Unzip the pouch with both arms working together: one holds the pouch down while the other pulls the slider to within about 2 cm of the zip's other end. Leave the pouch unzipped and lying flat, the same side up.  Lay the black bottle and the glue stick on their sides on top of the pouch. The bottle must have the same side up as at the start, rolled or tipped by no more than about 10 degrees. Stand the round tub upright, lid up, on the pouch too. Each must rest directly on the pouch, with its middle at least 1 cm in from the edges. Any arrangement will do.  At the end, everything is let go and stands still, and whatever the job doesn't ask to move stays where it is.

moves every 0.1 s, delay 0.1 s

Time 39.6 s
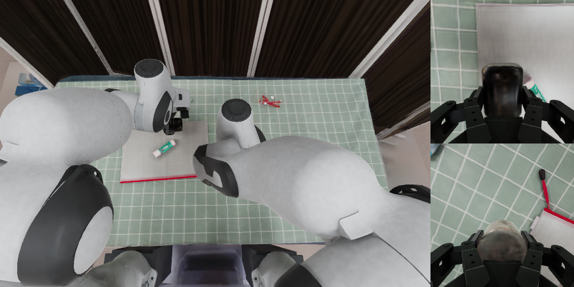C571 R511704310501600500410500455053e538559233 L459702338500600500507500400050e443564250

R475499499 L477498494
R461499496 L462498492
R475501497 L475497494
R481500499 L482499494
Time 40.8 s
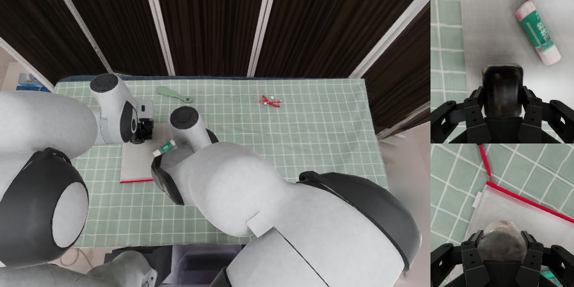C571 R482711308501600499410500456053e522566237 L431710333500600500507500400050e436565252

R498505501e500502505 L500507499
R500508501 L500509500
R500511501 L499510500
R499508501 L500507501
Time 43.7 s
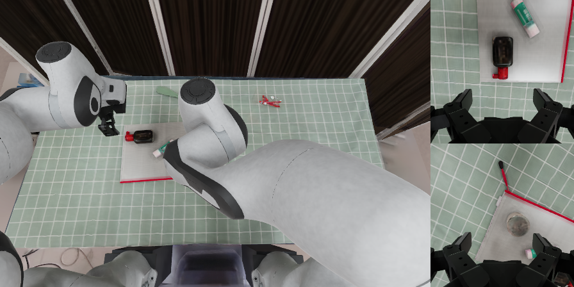C571 R492682308500600500410500456085e546555224 L419681332501600500507500400084e428556232

hold
hold
hold
hold
hold
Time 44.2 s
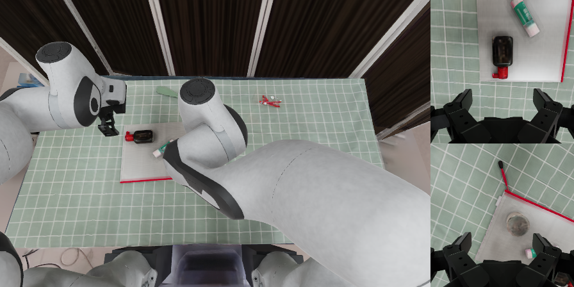C571 R492682308500600500410500456085e546555224 L419681332500600500507500400084e428556232

hold
hold
hold
hold
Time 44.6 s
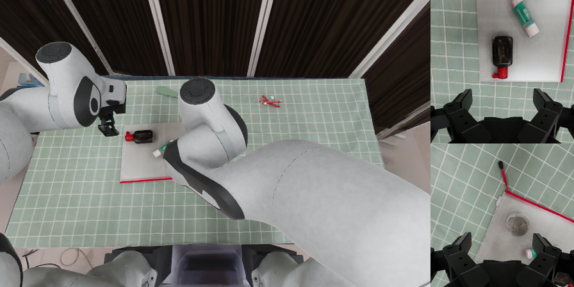C571 R492682308500600500410500456085e546555224 L419681332500600500507500400084e428556232

hold
hold
hold
hold
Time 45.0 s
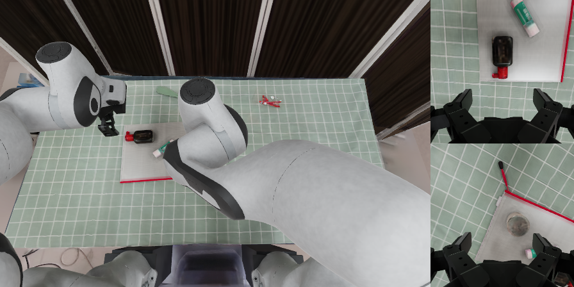C571 R492682308500600500410500456085e546555224 L419681332500600500507500400084e428556232

done
